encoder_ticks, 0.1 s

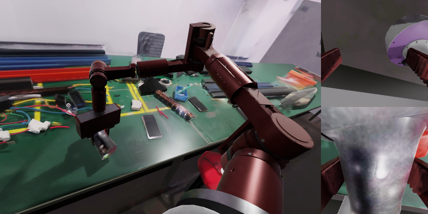R joints 23 54 -17 -90 95 77 62, 528 -309 56, -1 -1 -100, -15 -99 1, 57. L joints 51 61 -60 -114 -54 128 -49, 316 414 -31, -31 1 -95, 0 -100 -2, 92. Base. Head -54 46. Camera 160 -42 633, 35 -71 -61, -77 -59 24
2310,2666,1856,1022,3127,2926,2754,57,2626,2747,1370,754,1439,3508,1489,92,0,0,2048,1433,2570

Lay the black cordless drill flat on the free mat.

2291,2673,1849,1030,3113,2913,2756,17,2626,2747,1370,754,1439,3508,1489,92,0,0,2048,1434,2569
